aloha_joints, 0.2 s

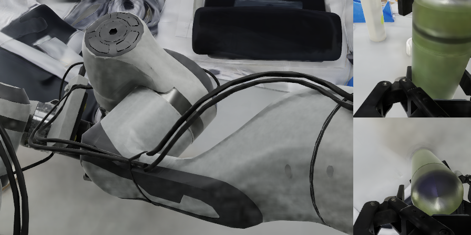R joints 37 3 7 -128 -1 131 1, 380 64 191, -1 0 -100, -68 73 0, 87. L joints -23 21 20 -137 -75 98 -22, 381 63 118, -24 -91 -34, -97 26 1, 64. Camera 73 12 956, 42 -3 -91, -6 -100 0
[-0.399, 0.368, 0.354, -2.398, -1.317, 1.716, -0.391, 0.74, 0.649, 0.055, 0.119, -2.238, -0.024, 2.292, 0.011, 0.99]

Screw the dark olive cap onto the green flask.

[-0.399, 0.367, 0.354, -2.398, -1.317, 1.717, -0.391, 0.27, 0.646, 0.047, 0.118, -2.247, -0.022, 2.294, 0.012, 0.54]
